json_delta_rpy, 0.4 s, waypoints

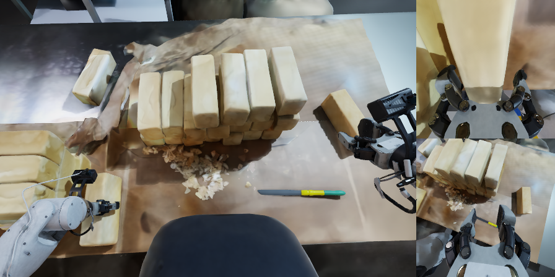R 375 -328 444, 73 27 -63, 35 -94 1, 48. L 288 372 77, 21 0 -98, 1 -100 0, 116. Camera 168 1 922, 39 -2 -92, -4 -100 0

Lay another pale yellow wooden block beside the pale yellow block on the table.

{"right": {"position": {"x": 0.0, "y": -0.1, "z": 0.1}}, "left": {"position": {"x": 14.4, "y": -19.3, "z": 81.9}, "rotation": {"roll": -0.1, "pitch": 0.1, "yaw": 0.0}}}
